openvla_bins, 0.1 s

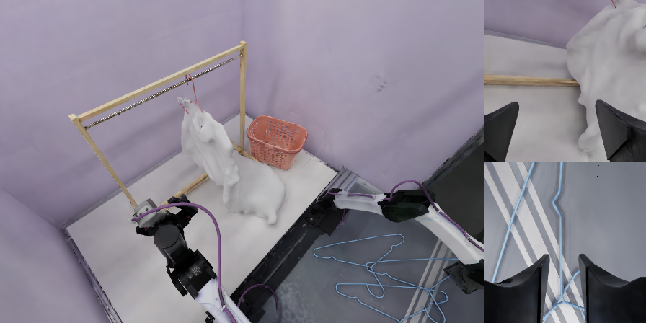R 772 419 847, 58 28 77, 41 71 -57, 33. L -218 138 723, -43 -63 65, 76 -64 -12, 88. Camera 990, 0 -64 -77

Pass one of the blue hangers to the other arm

128 128 128 128 128 128 92 128 128 128 128 128 128 255
